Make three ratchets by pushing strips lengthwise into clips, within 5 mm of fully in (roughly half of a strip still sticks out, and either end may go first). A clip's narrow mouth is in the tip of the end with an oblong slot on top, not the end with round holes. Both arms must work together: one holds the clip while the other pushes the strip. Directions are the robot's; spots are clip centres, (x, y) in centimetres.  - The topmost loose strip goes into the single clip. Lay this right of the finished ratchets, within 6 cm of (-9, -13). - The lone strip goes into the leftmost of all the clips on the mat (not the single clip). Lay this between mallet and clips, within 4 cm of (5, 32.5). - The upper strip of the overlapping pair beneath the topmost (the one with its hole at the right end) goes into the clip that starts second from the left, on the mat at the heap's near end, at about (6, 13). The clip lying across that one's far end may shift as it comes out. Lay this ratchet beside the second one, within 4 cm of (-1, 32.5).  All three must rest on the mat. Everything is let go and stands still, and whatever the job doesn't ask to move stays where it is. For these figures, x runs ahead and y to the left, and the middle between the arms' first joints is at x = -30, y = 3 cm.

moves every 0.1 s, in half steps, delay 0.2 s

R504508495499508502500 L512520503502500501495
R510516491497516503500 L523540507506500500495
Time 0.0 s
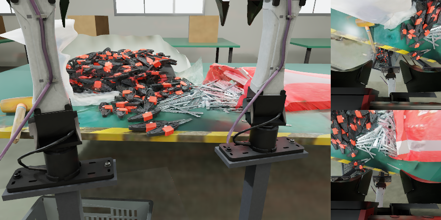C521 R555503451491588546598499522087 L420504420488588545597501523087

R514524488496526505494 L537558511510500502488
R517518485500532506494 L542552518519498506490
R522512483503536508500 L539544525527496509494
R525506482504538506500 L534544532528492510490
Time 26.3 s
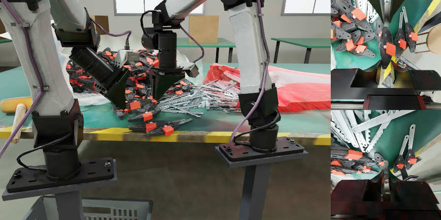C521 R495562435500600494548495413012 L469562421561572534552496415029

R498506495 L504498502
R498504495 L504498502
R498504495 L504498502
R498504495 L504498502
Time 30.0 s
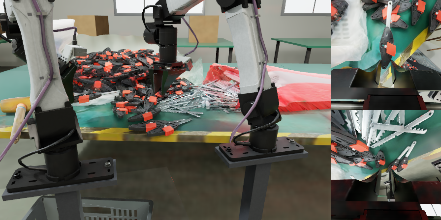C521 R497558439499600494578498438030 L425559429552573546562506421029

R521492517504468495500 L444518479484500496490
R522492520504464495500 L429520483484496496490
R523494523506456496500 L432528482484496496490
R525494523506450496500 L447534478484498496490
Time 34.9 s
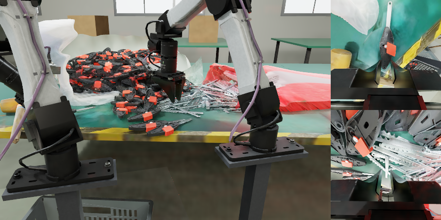C521 R508569455497600504571500570026 L405573427549576543567499425029

L489512515506498500490
L491512516506498500490
L492512514
L493512512
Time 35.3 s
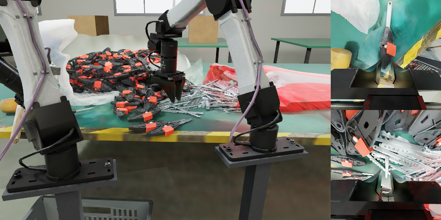C521 R508569455497600504571500570026 L405573428548576544567500426029

L499510508
L502510505
L504510502
L504506500
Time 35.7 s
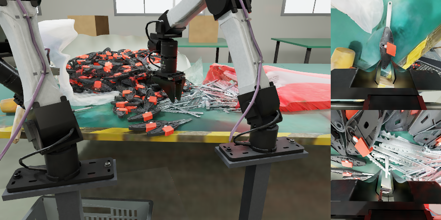C521 R508569455497600504571500570026 L403574429547575546568503426029

L503502499
hold
hold
L501500498498500499514
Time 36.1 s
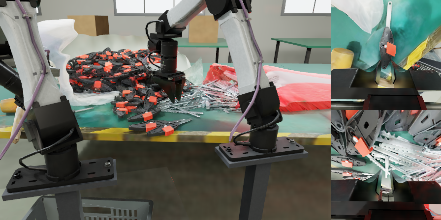C521 R508569455497600504571500570026 L404575430548575546568502426029

L501500498498500499513
L501500498498500499512
hold
hold
hold
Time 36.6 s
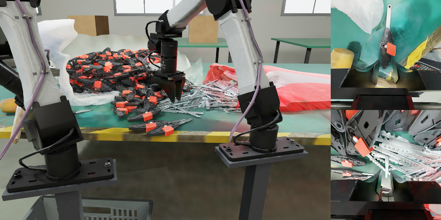C521 R508569455497600504571500570026 L404575430548574547568502426041

hold
L489484489
L478470480
L476442479
L481420483
L513420486501506503500
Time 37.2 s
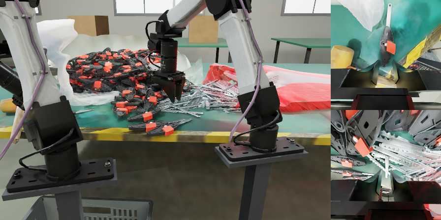C521 R508569455497600504571500570026 L402573428548574547569501428041

L539422486502508501500
L567436485502508501500
L588450487504510502500
L604468490503510499500
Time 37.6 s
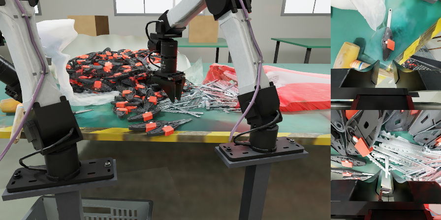C521 R508569455497600504571500570026 L401566427548574547570499428041

L606476495503508497500
L594478503507506499500
L588478509510506502500
L562478513512504503500
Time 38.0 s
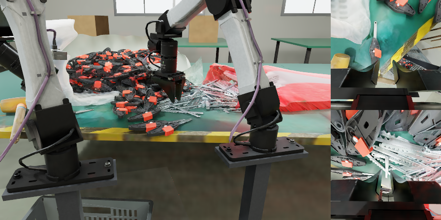C521 R508569455497600504571500570026 L415562424552574543566497425041

L561478515514502504500
L568480513514502504500
L587480510514506502500
L564478514514504504500
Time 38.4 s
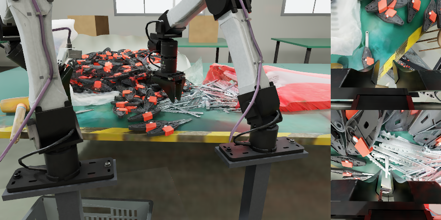C521 R508569455497600504571500570026 L428561423555573541564495423041

L560478517514504502500
L567482517514502502500
L586484512513506499500
L564480514515504500500
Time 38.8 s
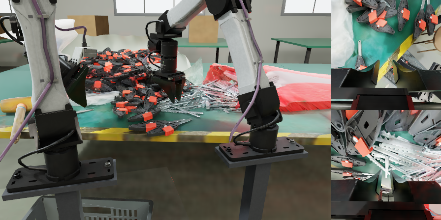C521 R508569455497600504571500570026 L438560422557572540562495422041

L559480518517502501500
L567484522517502501500
L582486517515506500500
L571496528517502501500
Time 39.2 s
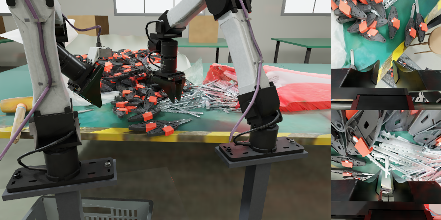C521 R508569455497600504571500570026 L450560421560571538560493420041

L550506536516496503500
L535514541517494505500
L525510543518494508500
L516510544518496508500
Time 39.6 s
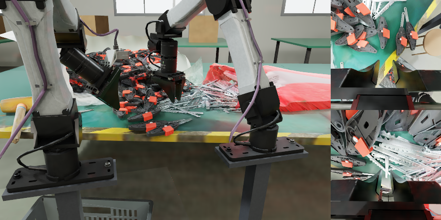C521 R508569455497600504571500570026 L465562420564568535555490417041

L511510541516496509500
L506512537514496508500
L506510533514496508500
L507508531515498506500
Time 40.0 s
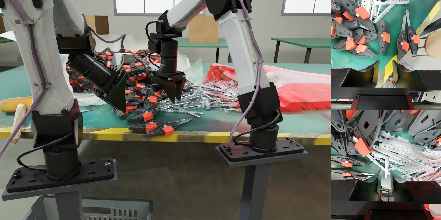C521 R508569455497600504571500570026 L468564423564568536556491417041

L507508531515498506500
L508508532516498509500
L505504528516498509500
L503500525514498508500
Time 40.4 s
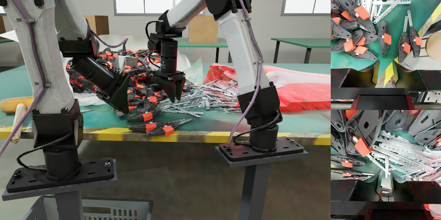C521 R508569455497600504571500570026 L470567424564568536556491418041

L496496524515498506500
L497496523514498508500
L498494521514500508500
L496496520514500508500
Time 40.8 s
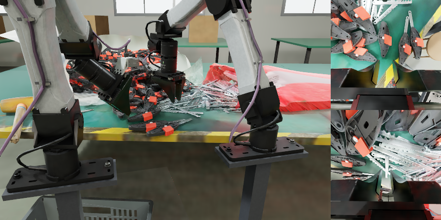C521 R509569455497600503571500570026 L470568425563568537557492418041

L497494518513500505500
L498494514511500505500
L500494511507500503500
L500494506
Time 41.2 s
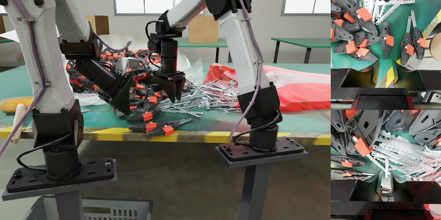C521 R509569455497600503571500570026 L470568426562568539557495418041

L499494502
L500494500
L500494500
L500496500
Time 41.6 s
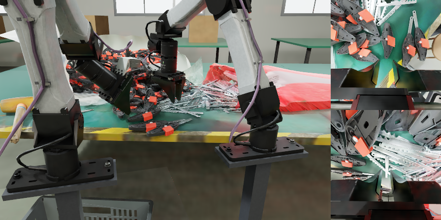C521 R509569455497600503571500570026 L470568428561568541557498418041

L500496500
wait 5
R501512503 L512512503501500498500
R501522507 L523522507
R501524507 L523524507502500496500
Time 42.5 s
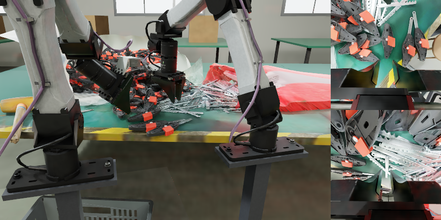C521 R509569455497600503571500570026 L470568428561568541557499418041

R501528507 L521528511
R500530506 L516532513
R498532506 L516532513
R497532507 L515530511
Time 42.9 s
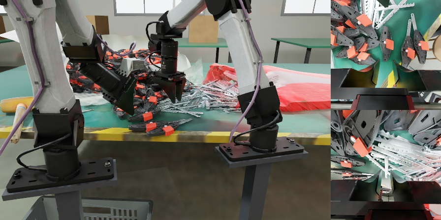C521 R509570455497600503572500570026 L473569428562566542556500417041

R498534506 L512526512
R500534504 L511528511
R500534504 L511528511
R500534504 L510528508
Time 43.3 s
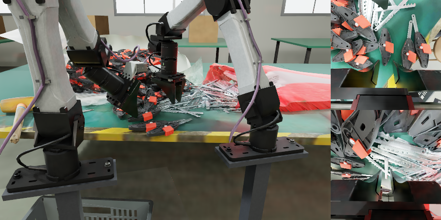C521 R509571456497600503572500570026 L475571430562566542556500417041

R498530504 L507524505
R498528504 L503520503
R498526504 L499518502
R498526504 L500520500
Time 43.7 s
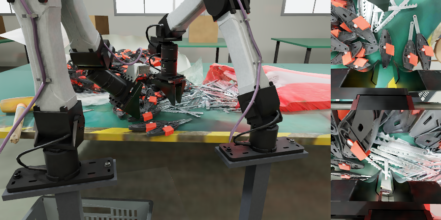C521 R509572456497600503572500570026 L477573431562566542556500417041

R498526504 L500520500
R499522502 L499520497
R499512502 L499516497
R498504504 L501508498
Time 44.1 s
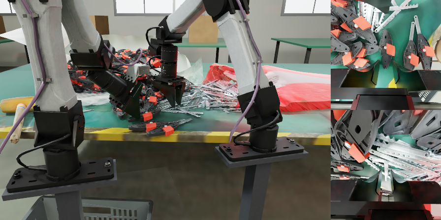C521 R509575456497600503572500570026 L477574431562566542557500417041

hold
hold
hold
hold
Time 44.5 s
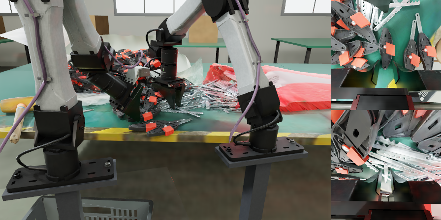C521 R508576456496600504571500570026 L477575431562566542557499418041

hold
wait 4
R501498498500502500474 L500500500501500498460
R501498498500502500474 L500500500501500498460
R501498498500502500488 L500500500501500498471
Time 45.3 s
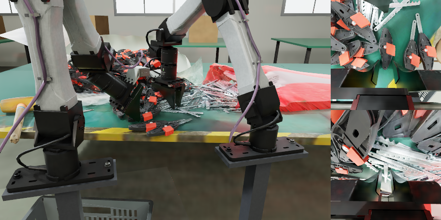C521 R509576456496600504571500570026 L477575431562566542557499418041

R501498498500502500489 L500500500501500498471
R501498498500502500489 L500500500501500498471
hold
R501476498 L500478500
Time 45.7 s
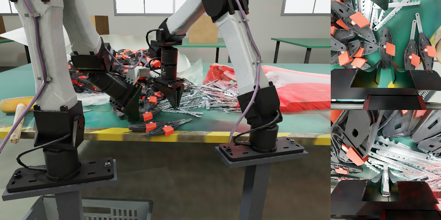C521 R509576456497600504571500570012 L477576431562566542557499418029

R500454500 L500458500
R501440498499506502490 L497436497500502500490
R502430501499510502490 L492412494500504500490
R504432500501524503490 L477404482503510503490
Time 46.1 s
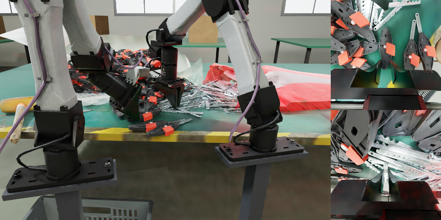C521 R509576456497600503571500570012 L477576431562566542557499418029

R509436495498536504490 L463414459501518507490
R505444493500532504490 L466444453497518507490
R505444493500538504490 L470458446495520507490
R502444494502544505490 L475460446495522507490
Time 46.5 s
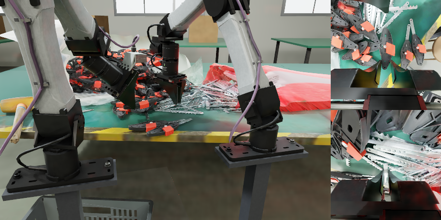C521 R510572456498600501578501563012 L473564429561567542556501417029

R502444494500552506490 L479468457496518505490
R504446495500556506490 L489474469496514500490
R503450493499558508490 L500480480496512498490
R501452492499560508490 L501480487497508497490
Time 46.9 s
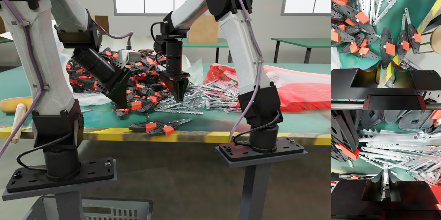C521 R512570455499600500589501545012 L469562423560572535550500414029

R501454487499560508490 L502476494500506496490
R504458484497560507490 L502476496502506496490
R507464479495560507490 L503476499502504496490
R507468479493560506490 L503476499502504496490
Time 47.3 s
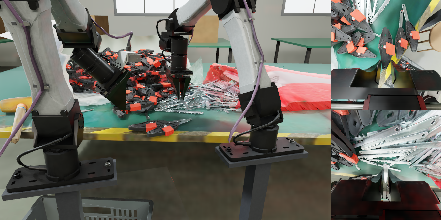C521 R514568456498600500597502522012 L469563421561573533548499412029

R507468479493560506490 L503478499
R506468481495560507490 L502486496
R506468481495562507490 L502492494
R505466483495562507490 L502496496
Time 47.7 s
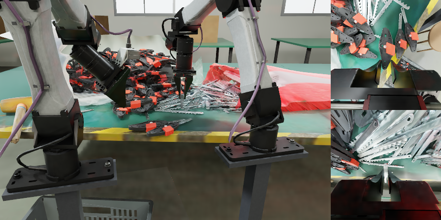C521 R516567454497600498599503490012 L469561422562572532547499412029

R503468488497560507490 L500494500
R503468488497560507490 L499496502
R501470487497560507490 L499496502
R500468489497560507490
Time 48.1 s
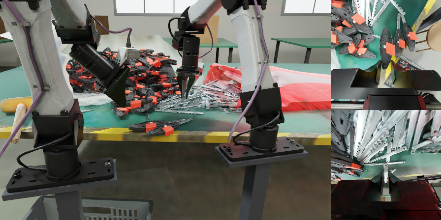C521 R518566452496600497593503462012 L469560421563571531546498411029

R500470494499560508490
R500470494499562508490
R500472496500562506490
R497472497500560506490
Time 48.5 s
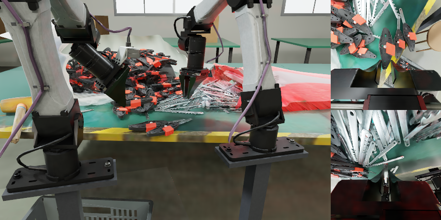C521 R521565450495600495578501438012 L469560421563571532546499411029

R490476498500554506490
R488480497500550506490
R482484497501536507490
R478484500502524505490
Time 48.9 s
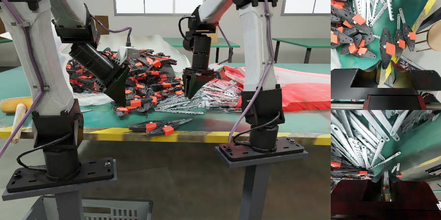C521 R522565448494600493559498419012 L469560421563571532546499411029

R474484500504514506490
R473486502504508506490
R474486500504504506490
R477486499504502506490
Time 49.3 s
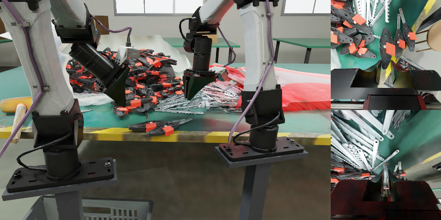C521 R522566448494599492548496413012 L469560421563571532546499411029

R479486498504502506490
R483486499504500506490
R483486499504500506490
R483484499504500506490
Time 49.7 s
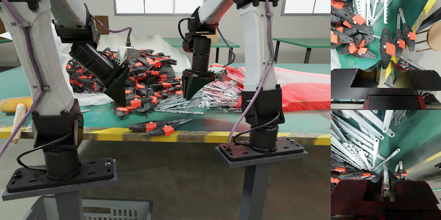C521 R521566448493599492546496411012 L469560421563571532546499411029

R483484499504500506490
R485484500504500506490
R488486502
R495488502
